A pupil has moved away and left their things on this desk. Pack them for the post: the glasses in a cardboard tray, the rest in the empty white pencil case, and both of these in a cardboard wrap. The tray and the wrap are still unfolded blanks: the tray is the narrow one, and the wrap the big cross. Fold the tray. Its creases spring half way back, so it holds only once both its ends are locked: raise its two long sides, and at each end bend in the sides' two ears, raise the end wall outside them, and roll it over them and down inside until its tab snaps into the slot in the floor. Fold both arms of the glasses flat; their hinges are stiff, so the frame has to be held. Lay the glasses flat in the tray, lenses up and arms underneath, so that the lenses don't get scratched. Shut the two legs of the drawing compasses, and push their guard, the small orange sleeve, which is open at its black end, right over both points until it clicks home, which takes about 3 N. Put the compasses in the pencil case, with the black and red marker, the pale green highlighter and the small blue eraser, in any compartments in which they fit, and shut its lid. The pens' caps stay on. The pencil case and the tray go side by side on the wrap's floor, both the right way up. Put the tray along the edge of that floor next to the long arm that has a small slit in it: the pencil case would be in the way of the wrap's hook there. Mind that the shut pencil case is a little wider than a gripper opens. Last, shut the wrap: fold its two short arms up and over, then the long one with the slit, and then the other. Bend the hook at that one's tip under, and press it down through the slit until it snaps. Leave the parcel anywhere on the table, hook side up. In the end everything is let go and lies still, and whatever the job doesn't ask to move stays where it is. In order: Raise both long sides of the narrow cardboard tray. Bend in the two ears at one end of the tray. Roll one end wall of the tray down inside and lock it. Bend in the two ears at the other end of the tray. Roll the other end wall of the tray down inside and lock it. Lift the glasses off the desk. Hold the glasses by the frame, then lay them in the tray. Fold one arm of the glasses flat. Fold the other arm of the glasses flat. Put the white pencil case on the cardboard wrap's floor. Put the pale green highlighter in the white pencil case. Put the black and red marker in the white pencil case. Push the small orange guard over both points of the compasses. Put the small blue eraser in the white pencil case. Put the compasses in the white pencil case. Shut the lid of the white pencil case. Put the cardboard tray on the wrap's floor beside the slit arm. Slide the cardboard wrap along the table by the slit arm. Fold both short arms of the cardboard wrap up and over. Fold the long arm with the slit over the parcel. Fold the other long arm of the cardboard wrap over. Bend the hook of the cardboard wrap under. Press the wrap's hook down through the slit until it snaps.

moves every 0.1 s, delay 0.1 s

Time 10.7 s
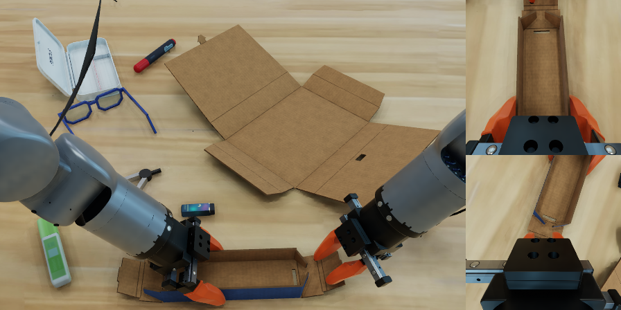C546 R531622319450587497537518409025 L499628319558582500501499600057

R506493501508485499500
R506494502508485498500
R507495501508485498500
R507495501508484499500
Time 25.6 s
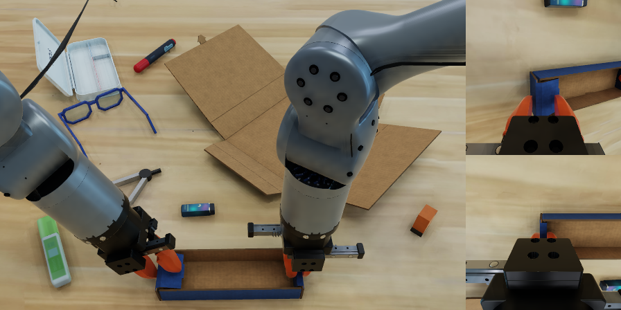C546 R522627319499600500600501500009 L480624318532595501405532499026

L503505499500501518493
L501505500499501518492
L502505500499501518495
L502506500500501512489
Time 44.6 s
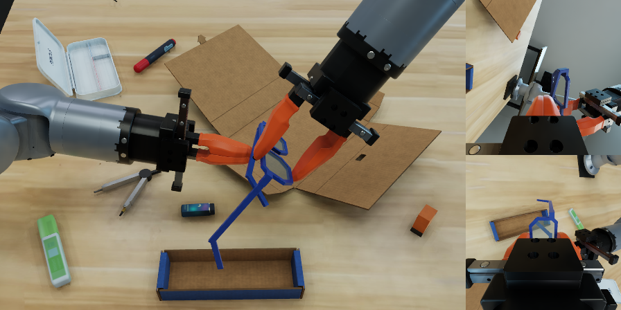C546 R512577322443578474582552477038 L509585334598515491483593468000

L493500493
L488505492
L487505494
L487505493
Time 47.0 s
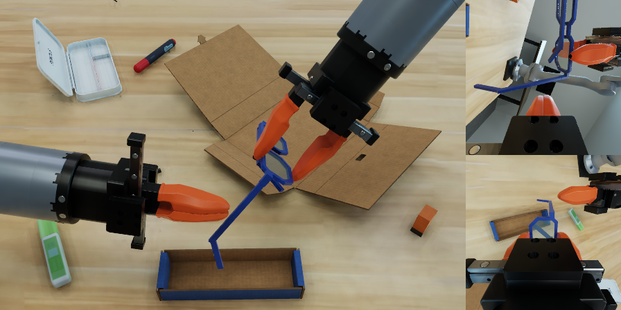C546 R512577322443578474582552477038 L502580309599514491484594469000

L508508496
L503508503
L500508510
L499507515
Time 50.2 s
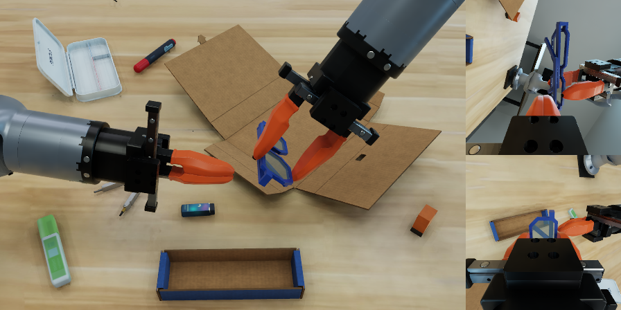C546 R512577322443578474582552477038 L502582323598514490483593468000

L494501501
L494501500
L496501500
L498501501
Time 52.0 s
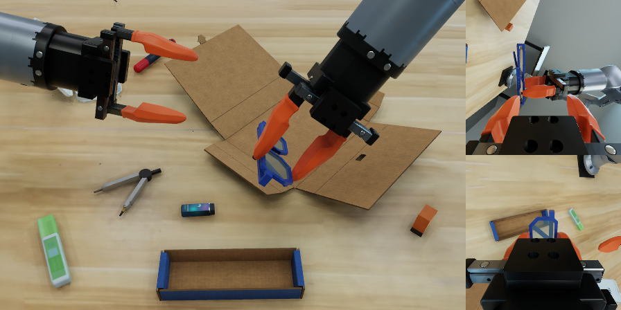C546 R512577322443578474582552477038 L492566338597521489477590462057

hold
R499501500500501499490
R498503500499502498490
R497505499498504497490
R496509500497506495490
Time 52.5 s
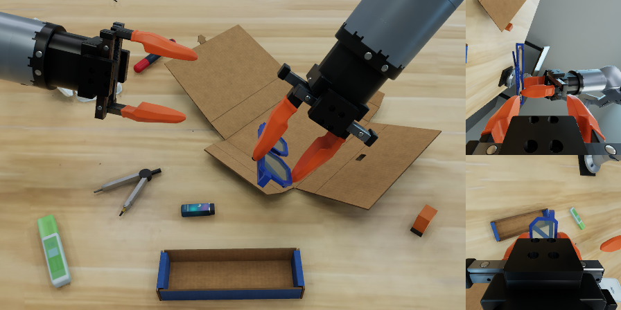C546 R512578322444579475583550473038 L491566338597521489477590462057

R494511499495508494490
R493513499495509493490
R492515499495511492490
R491516499494513491490
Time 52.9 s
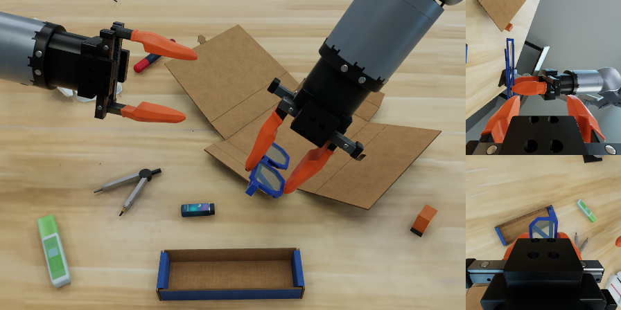C546 R510583322449582476583540460038 L491566338597521489477590462057

R490517498494513491490
R489519498495514490490
R489520498495516490490
R489520497495517490490
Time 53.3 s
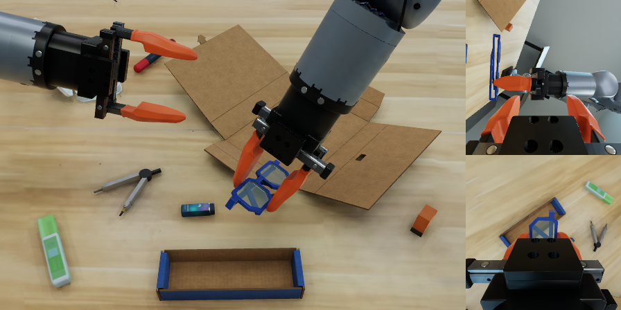C546 R506591322457588480574522437038 L491565338597521489477590462057

R489520497496518490490
R488520497496518490490
R488520496497518491490
R488520496497518491490
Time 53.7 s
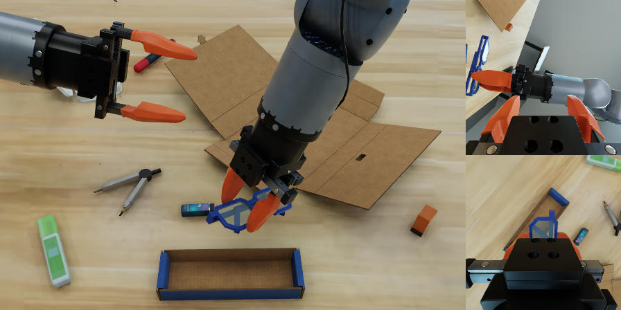C546 R503598322464592485558510419037 L491565338597521489477590462057

R488519495498518492490
R488518496499518493490
R489517495499517494490
R490516496499516494490
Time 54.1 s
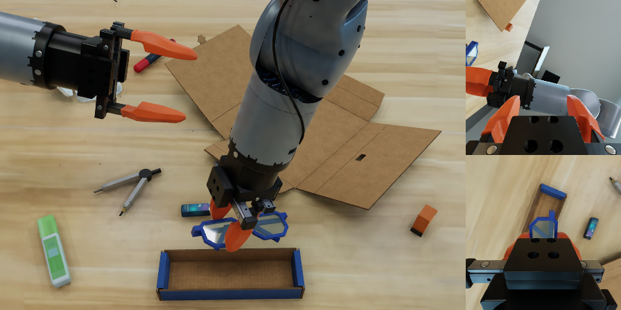C546 R498607321472596492530501405037 L491565338597521489477590462057

R490514496500515495490
R491513496500514496490
R492511496500512497490
R493509497501510498490
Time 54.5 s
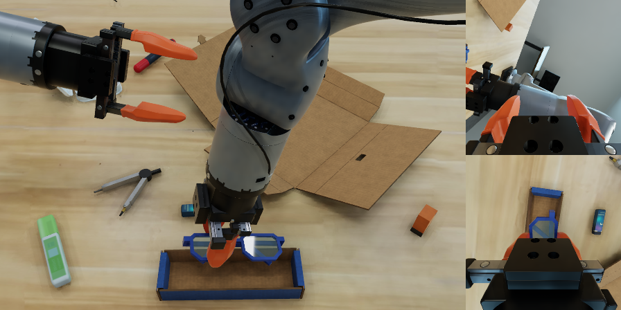C546 R495612320477597497512499401038 L491565338597521489477590462057

R494507497501508498490
R496506497500506498490
R497503498500504499490
R499501499
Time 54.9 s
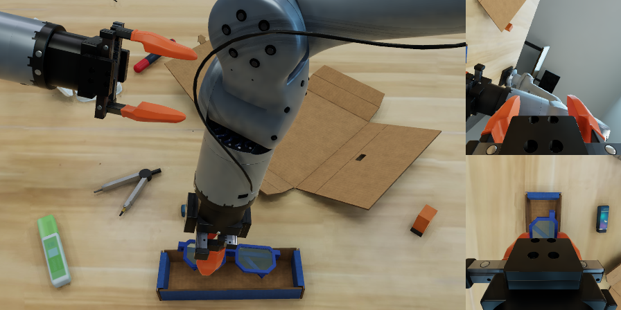C546 R493614319479598500501500400038 L491565338597521489477590462057

hold
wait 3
L500501503500499501500
L501505511501498503500
L502510523503496505500
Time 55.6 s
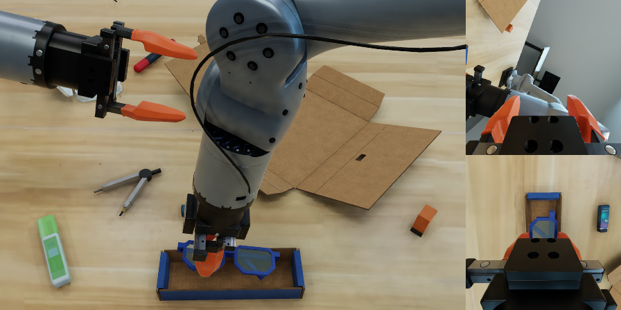C546 R493614319479598500500500400038 L492566340597523491476590463057

L502517536504494508500
L501522545505492510500
L499526554507491512500
L496530560508490515500
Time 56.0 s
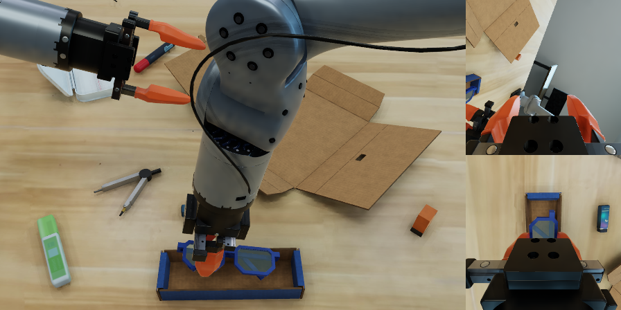C546 R493614319479598500500500400038 L492574358593536504467589468057

L492534566508490517500
L488536568509490518500
L482539571509490520500
L476540570509490522500
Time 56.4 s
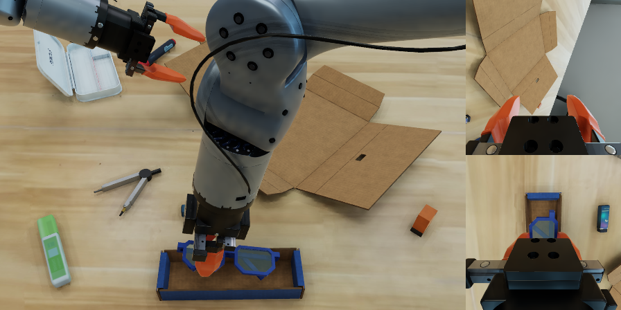C546 R493614319479598500499500400038 L486588387578558524447581474057

L470540569509490524500
L466539564508491524500
L462537560507492524500
L458535555506492525500
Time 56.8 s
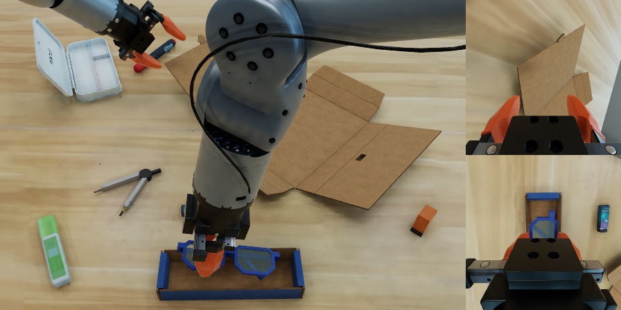C546 R493614319479598500499500400038 L474602411552575541427564475057

L456531548506493525500
L456528541505494525500
L456525535503494524500
L459521529502495522500
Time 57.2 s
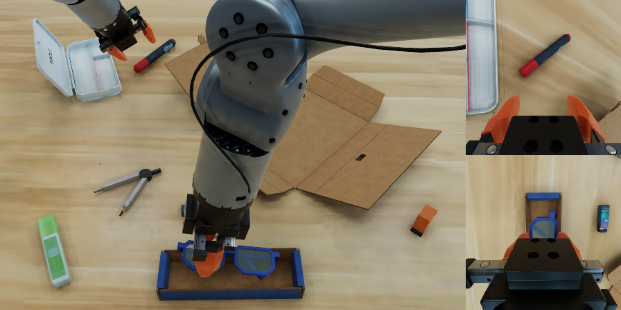C546 R493614319479598500499500400038 L452614433512584553410532470057

L461517524502496520500
L465513518501497518500
L470511513501497515500
L477509510501497512500
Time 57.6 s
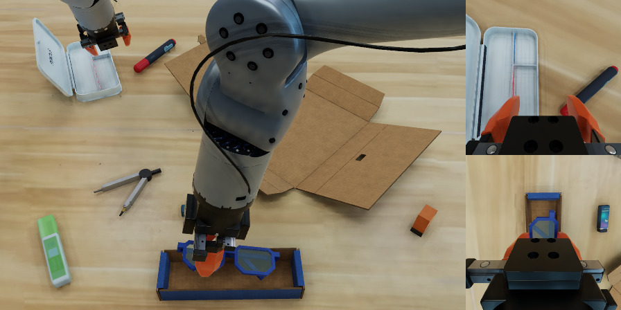C546 R493614319479598500499500400038 L437618441487582555406507466057

L483506506500498509500
L491504503499499505500
L497503501
L499503501
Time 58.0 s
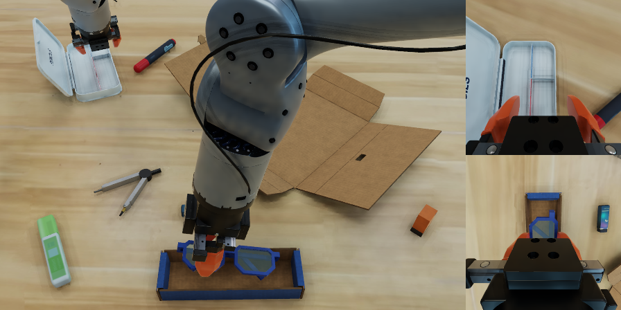C546 R493614319479598500499500400038 L432619443479581555407500464057

L499503500
L499503500
L500502500
L500502500
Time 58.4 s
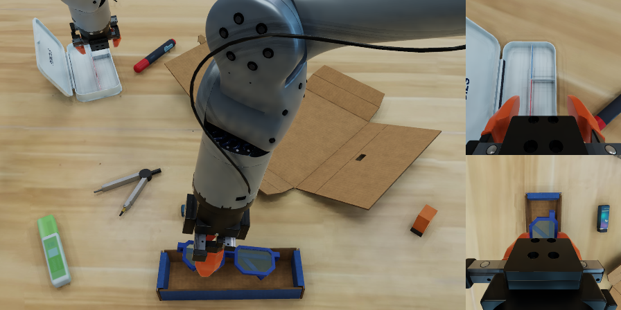C546 R493614319479598500499500400038 L432619443479581554407500464057

hold
hold
hold
R500502500
R500504500
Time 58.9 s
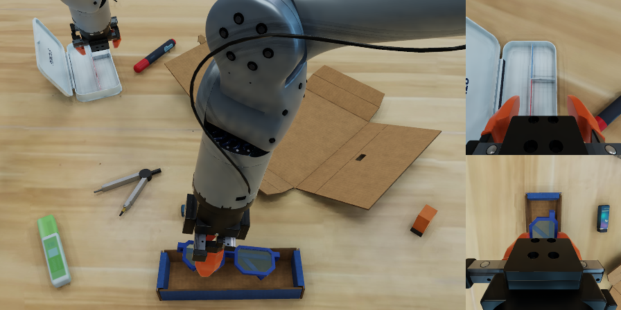C546 R493615319479598500499500400038 L432619443479581554407499464057

R500512500
R500519500
R501515500
R501507500
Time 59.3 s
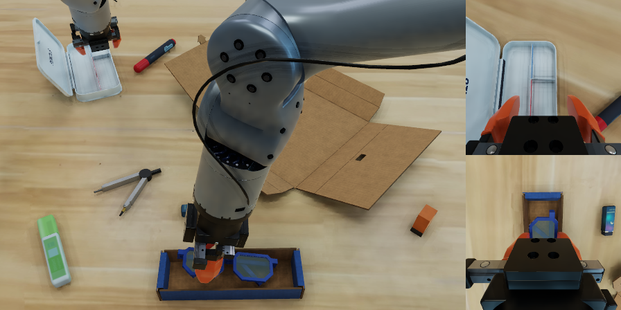C546 R493620319479598500499500400038 L432619443479581554407499464057

R500502500500500500514
hold
hold
R500500500500500500492
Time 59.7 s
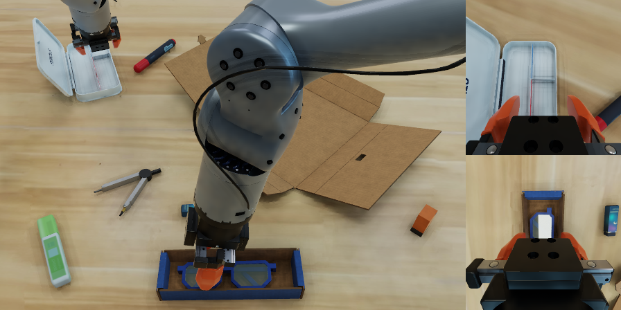C546 R493620319479598500499500400050 L432619443479581554407499464057

R500500500500500500491
R500500500500500500494
hold
hold
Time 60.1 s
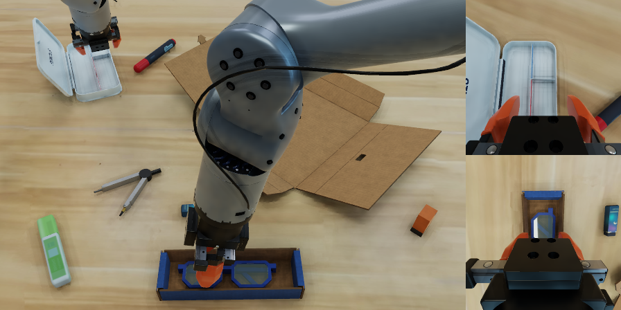C546 R493620319479598500499500400041 L432619443479581554407499464057

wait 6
R500493500500500500504
R500486500
R499476501501500501513
R499469501501500501511
R498479501500500501506
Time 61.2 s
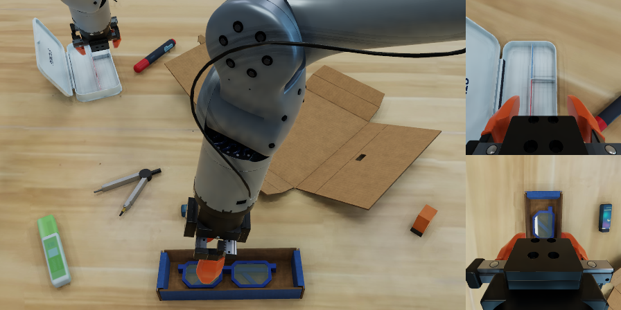C546 R493614319480598500499500400052 L432619443479581554407499464057

R498492501
hold
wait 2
L500506500
L500512500
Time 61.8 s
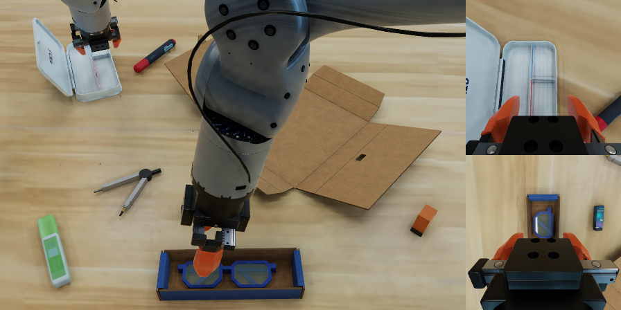C546 R493610319479598500499500400055 L432620443479581555407500464057

L500515499
L500514499
L499515499
L499510499
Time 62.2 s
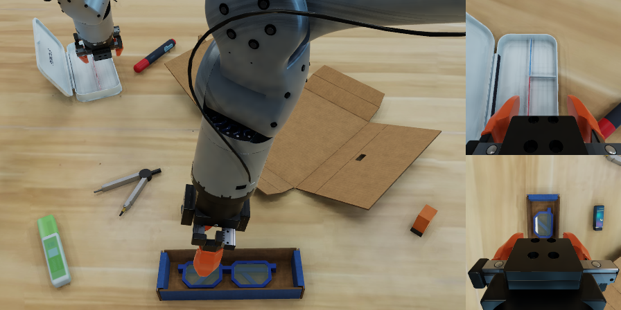C546 R493610319479598500499500400055 L432625443479581555407500464057

L499506499
L500505500
L500504500500500500460
L499502499500500500460
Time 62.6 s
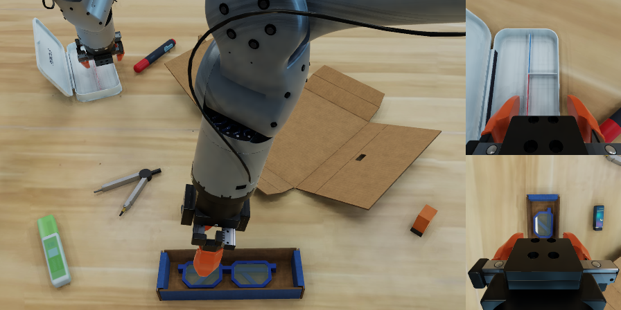C546 R493610319479598500499500400055 L432628443479581554407499464044

L499501500500500500460
L500501499500500500460
L500501499500500500460
L500501499500500500460
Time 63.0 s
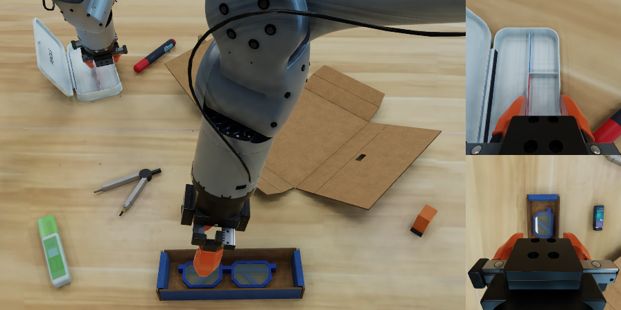C546 R493610319479598500499500400055 L432628443479581555407500464042

L500489499
L500476500
L513465497503500499490
L526462491506500498490
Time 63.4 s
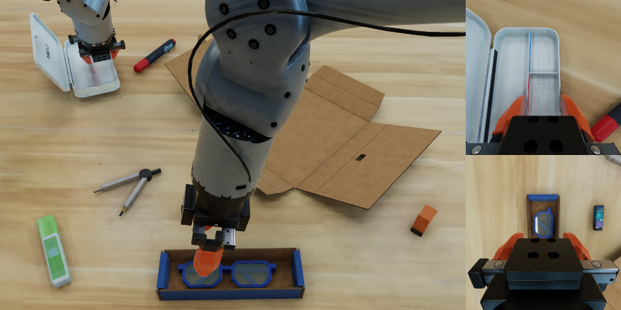C546 R493610319479598500499500400055 L432623442478581554407499464042

L534462486507501498490
L533461485506501498490
L532461485506500497490
L532462486507500497490
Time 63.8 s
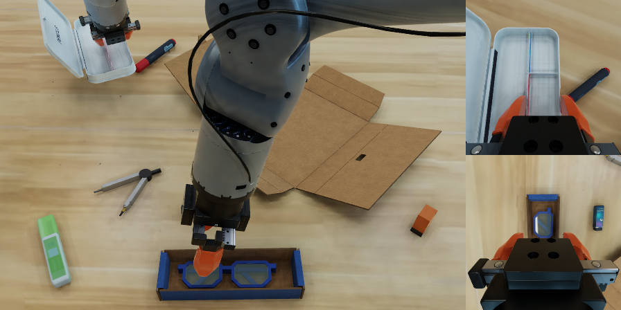C546 R493610319479598500499500400055 L444609436480577560407504464042

L532462486506501498490
L533462486506501498490
L533461487507500497490
L532462485507501497490
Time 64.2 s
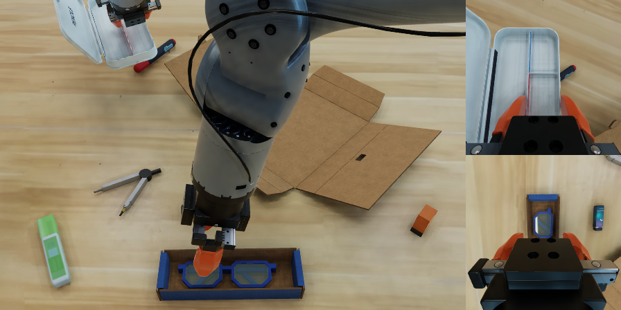C546 R493610319479598500499500400055 L458593429483573567407511464042

L520475492504501499490
L507490498
L500498502
hold
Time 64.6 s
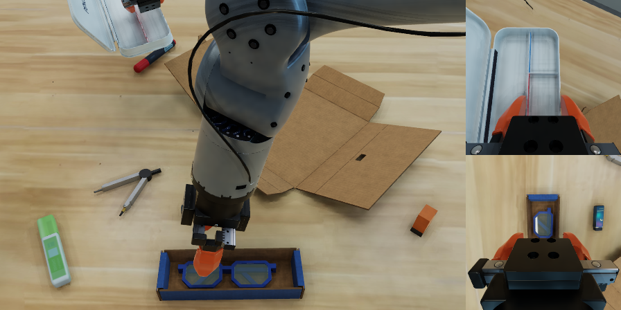C546 R493610319479598500499500400055 L464587427484571569407512466042

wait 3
L506501499500502500490
L522509496498509501490
L544520488495519503490
L563528480493527504490
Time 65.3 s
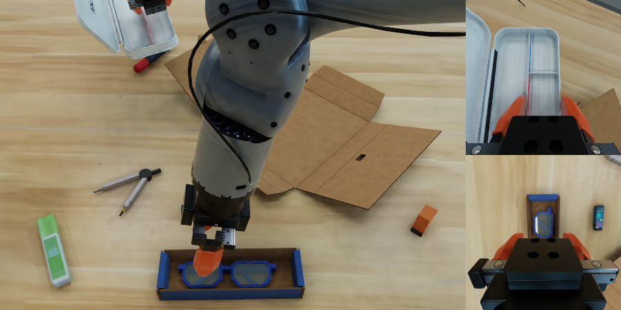C546 R493610319479598500499500400055 L469589426490571569404511474042

L575534473492532505490
L581536465494536506490
L583535458495538505490
L579534452496538505490
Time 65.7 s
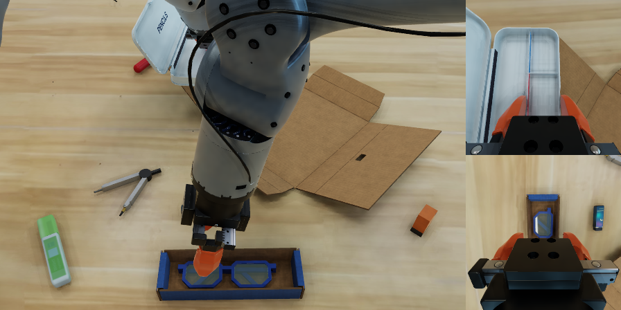C546 R493610319479598500499500400055 L505604412520579559404503529042

L569530452498535504490
L558525454498530503490
L543518463499523502490
L526511478500514501490
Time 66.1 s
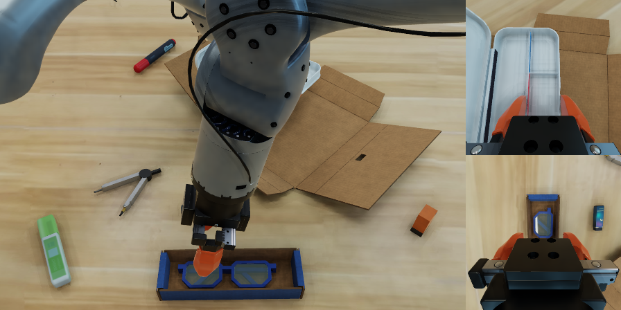C546 R493610319479598500499500400055 L529614395540581544426500568042

L509505490500505500490
L502502497
hold
L501499499
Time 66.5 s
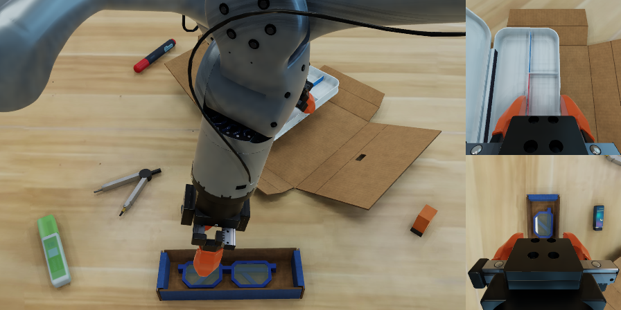C546 R493610319479598500499500400055 L531616393541581542429499571042

L501499499
L501499499
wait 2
R505498497 L501505499
R510496495 L501511499
R512495494 L500516499
R512495494 L499517499
